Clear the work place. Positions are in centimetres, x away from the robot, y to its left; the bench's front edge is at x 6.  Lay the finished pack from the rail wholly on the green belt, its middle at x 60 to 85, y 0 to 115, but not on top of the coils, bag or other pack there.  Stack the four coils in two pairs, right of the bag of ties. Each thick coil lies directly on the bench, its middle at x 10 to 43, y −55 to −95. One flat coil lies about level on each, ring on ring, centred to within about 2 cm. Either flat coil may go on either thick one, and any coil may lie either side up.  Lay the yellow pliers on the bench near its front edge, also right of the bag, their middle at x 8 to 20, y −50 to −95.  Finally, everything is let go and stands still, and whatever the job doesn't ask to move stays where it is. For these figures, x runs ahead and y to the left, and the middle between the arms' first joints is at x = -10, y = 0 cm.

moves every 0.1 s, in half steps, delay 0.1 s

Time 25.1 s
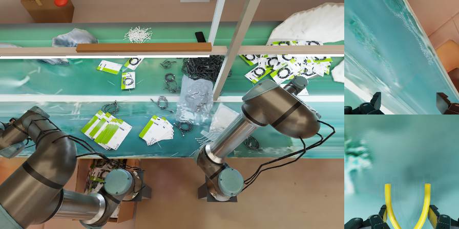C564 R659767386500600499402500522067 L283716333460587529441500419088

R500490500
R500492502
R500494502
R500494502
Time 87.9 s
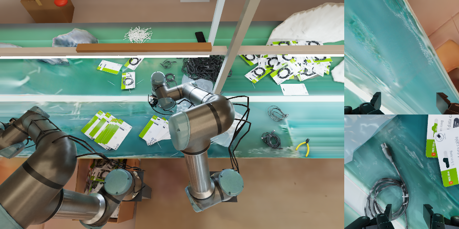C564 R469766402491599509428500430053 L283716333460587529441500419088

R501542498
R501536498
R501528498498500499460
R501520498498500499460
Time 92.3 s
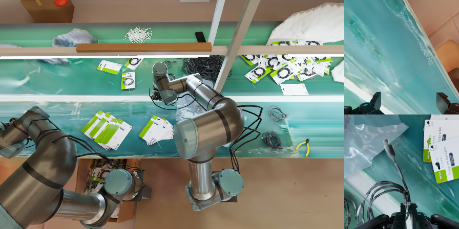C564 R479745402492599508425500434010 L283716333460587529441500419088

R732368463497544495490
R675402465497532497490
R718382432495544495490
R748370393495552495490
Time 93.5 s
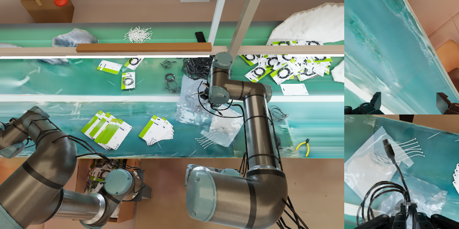C564 R548708369500600504402501483010 L283716333460587529441500419088

R535488450498514499490
R518496473498508499490
R509500485
R504502493
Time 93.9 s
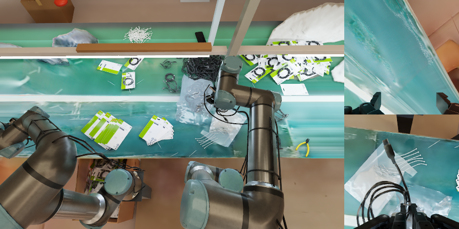C564 R552706364501600503401501488010 L283716333460587529441500419088

R503502495
hold
hold
hold
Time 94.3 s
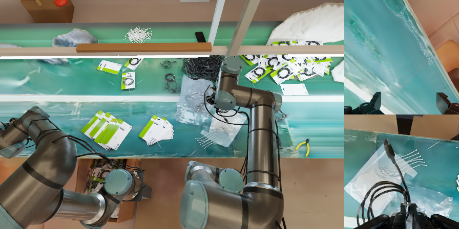C564 R552706363501600503401502489010 L283716333460587529441500419088

hold
R512502514500502500490
R548510546502514501490
R609524590504528501490
R684542636506548500490
R665540618506542500490
R729560633508554500490
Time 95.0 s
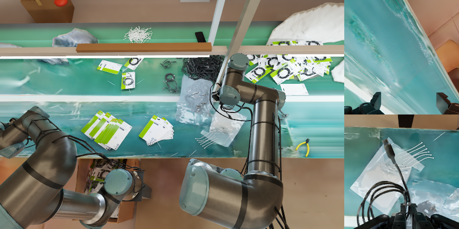C564 R566710374502600504400502502010 L283716333460587529441500419088

R678548596506542500490
R746574604506554500490
R694560576506542500490
R766588574506554499490
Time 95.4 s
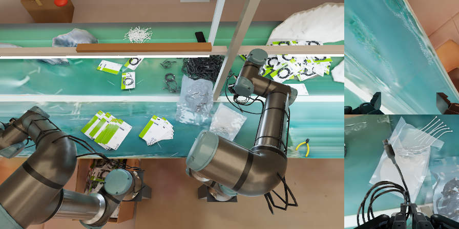C564 R591717387503600506403501522010 L283716333460587529441500419088

R708572551506542499490
R774600541506554499490
R712580526506542499490
R759604508506550499490
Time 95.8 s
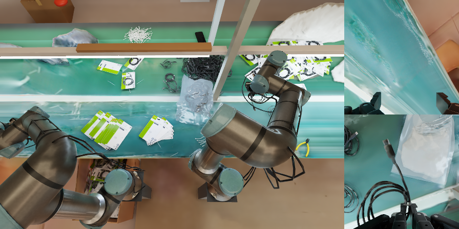C564 R620727393505600507409501541010 L283716333460587529441500419088

R698580500506538499490
R727598483506542499490
R721600470506542499490
R694590466504536499490
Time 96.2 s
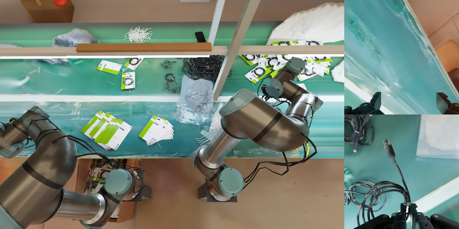C564 R646738392506599508418501557010 L283716333460587529441500419088

R640566474504526499490
R586540483502516500490
R546522493502508500490
R522510499
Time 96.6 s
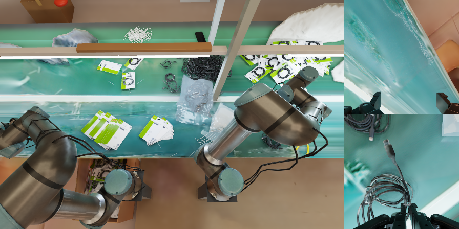C564 R662746389508599509424500565010 L283716333460587529441500419088

R511504501
R507502502
R502500501
hold
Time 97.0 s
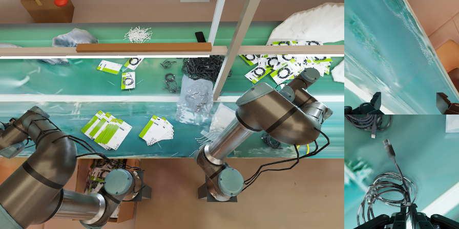C564 R664747389508599509425500566010 L283716333460587529441500419088

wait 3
R500510500
R500520500
R500532500
R498542500
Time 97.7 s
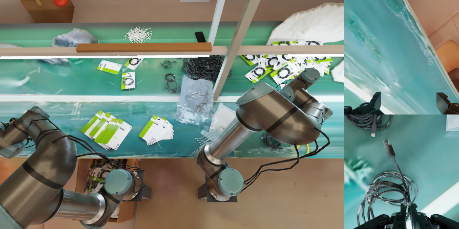C564 R664748389508599509425500566010 L283716333460587529441500419088

R498546500
R498546500
R498548499
R498548499
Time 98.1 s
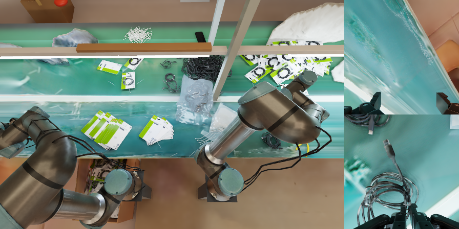C564 R664753389508599509425500566010 L283716333460587529441500419088

R498548499
R498548499
R500548500
R500548500
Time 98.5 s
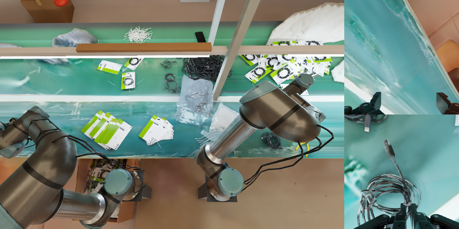C564 R664758389508599509425500566010 L283716333460587529441500419088

R498542500
R498536499
R498526499500500500529
R498520499500500500529
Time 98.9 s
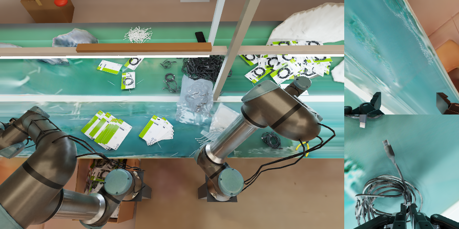C564 R664763389508599509425500566010 L283716333460587529441500419088

R498512499500500500529
R498508499500500500529
R498494499498500500521
R498480499498500500506
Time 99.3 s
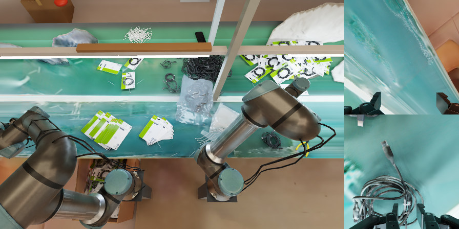C564 R664764389508599510425500566039 L283716333460587529441500419088

R498468499
R500456500
R500452500500502500540
R500450500500502500540
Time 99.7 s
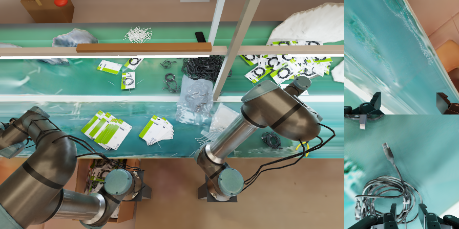C564 R664761389508599509425500566038 L283716333460587529441500419088

R500448500500502500540
R500448500500500500540
R500460500500500500537
R500472500500500500522
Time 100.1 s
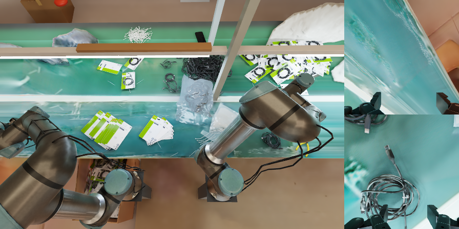C564 R664755389508599509425500566079 L283716333460587529441500419088

R500482500500500500508
R502490500500500500509
R502492501
R502496501
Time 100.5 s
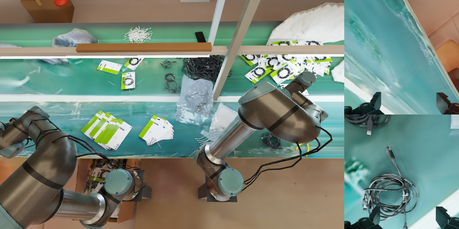C564 R664753389508599509425500566087 L283716333460587529441500419088

R500498500
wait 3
R507492494
R526464479499504502500
R549422455495510505500
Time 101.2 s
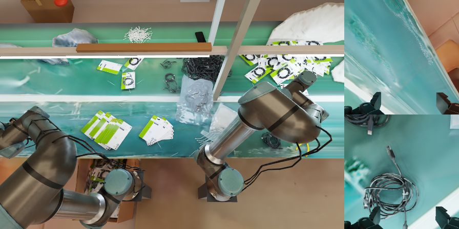C564 R664752389508599509425500566087 L283716333460587529441500419088

R573374428492516508500
R585332401490520509500
R586306380488522511500
R574296368488522511500
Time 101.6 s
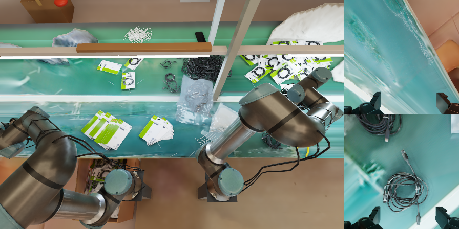C564 R673737380505600505430500571087 L283716333460587529441500419088

R556310375488520511500
R536348396492516508500
R521398429493510506500
R510438456497506503500
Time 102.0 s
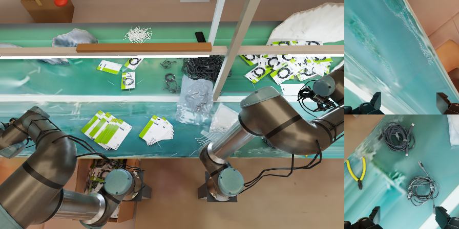C564 R680715366501600501436500576087 L283716333460587529441500419088

R507468478
R503484489
R503492495
R501496498
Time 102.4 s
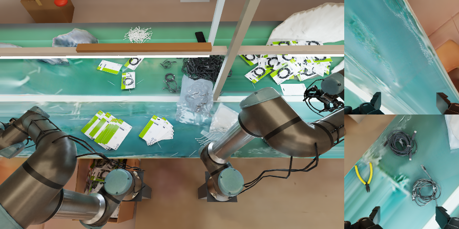C564 R680712363500600500436500577087 L283716333460587529441500419088

hold
hold
hold
hold
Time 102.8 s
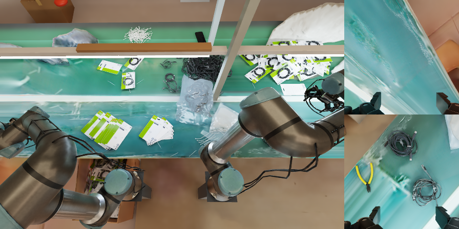C564 R681711363500600500437500577087 L283716333460587529441500419088

hold
hold
hold
hold
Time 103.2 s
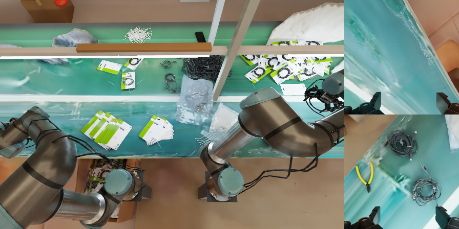C564 R681711363500600500437500577087 L283716333460587529441500419088

hold
hold
hold
hold
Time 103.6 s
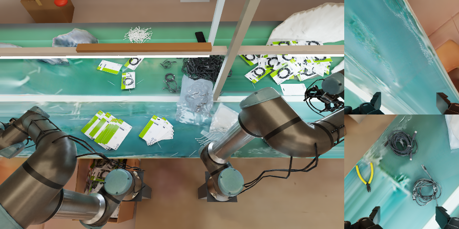C564 R681711363500600500437500577087 L283716333460587529441500419088

hold
hold
hold
hold
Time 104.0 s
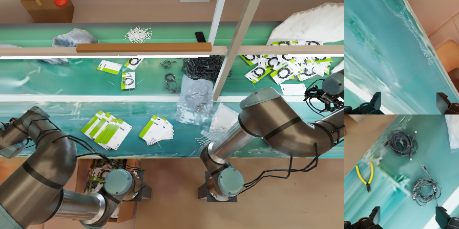C564 R681711363500600500437500577087 L283716333460587529441500419088

done
